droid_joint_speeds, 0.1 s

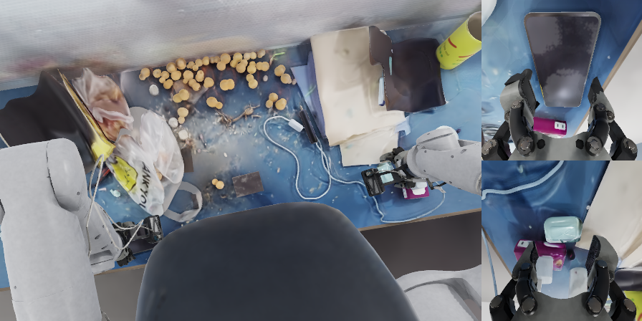R joints 53 -26 -99 -107 -64 -29 13, 259 -449 47, 0 0 -100, 99 12 0, 74. L joints 159 87 -78 -123 0 21 13, 183 319 14, 1 0 -100, -99 -10 -1, 75. Camera 184 -1 1009, 18 -3 -98, -16 -99 0

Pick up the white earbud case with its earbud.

[0.00, 0.00, 0.00, 0.00, 0.00, 0.00, 0.00, 0.38, 0.00, -0.01, 0.00, -0.01, 0.01, 0.02, 0.00, 0.37]
